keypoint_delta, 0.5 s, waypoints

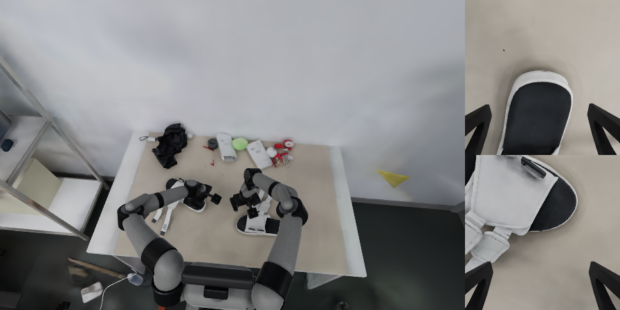R 93 1164 487, 3 99 -12, -94 -1 -33, 89. L -129 1224 541, 0 100 -7, -38 -6 -92, 89. Camera 1292, 2 82 57, 100 -3 0

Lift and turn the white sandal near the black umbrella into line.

R509500501507499499498502498 L495498503495499496497500505
